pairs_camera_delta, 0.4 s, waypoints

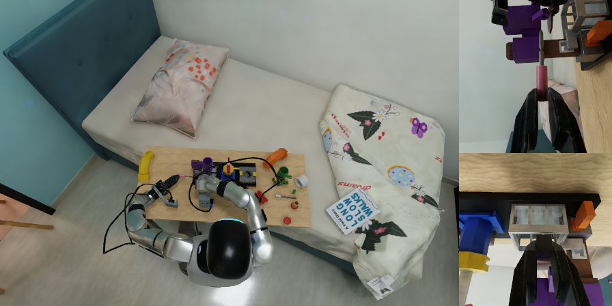R -104 122 1135, 0 -1 100, -100 -2 0, 14. L -234 109 1104, 74 -57 36, -11 43 90, 11. Camera 1226, 2 -48 -87

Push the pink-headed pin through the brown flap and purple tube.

R: position x=+3 y=-4 z=-2 rotation rx=-1.2 ry=-0.2 rz=+1.4 grip=-14 | L: position x=+3 y=-6 z=-6 rotation rx=+1.0 ry=+0.9 rz=+0.0 grip=-11
